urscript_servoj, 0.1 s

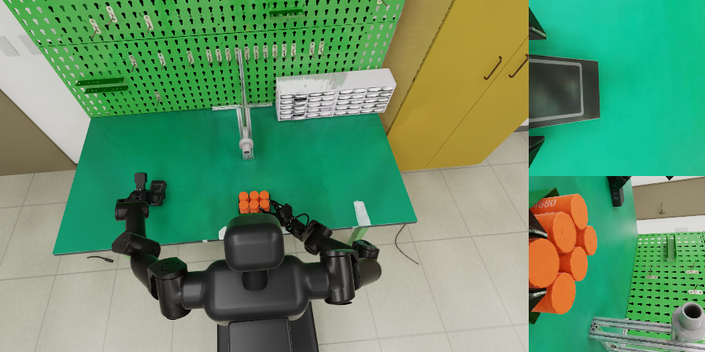R joints -19 -40 67 -84 -38 -20 -6, 462 -49 71, 73 66 -18, 67 -74 0, 46. L joints -43 40 -36 -33 35 22 -25, 608 518 25, 68 -8 -72, -12 -99 0, 94. Camera -185 -33 1394, 53 -2 -85, -7 -100 -3
servoj([-0.3268, -0.6907, 1.1677, -1.4742, -0.6705, -0.3450, -0.0973]) # right
rq_move(144) # right
servoj([-0.7465, 0.6931, -0.6331, -0.5735, 0.6187, 0.3917, -0.4346]) # left
rq_move(30) # left

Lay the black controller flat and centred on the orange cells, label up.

rq_move(183) # right
servoj([-0.7431, 0.6953, -0.6327, -0.5837, 0.6196, 0.3952, -0.4338]) # left
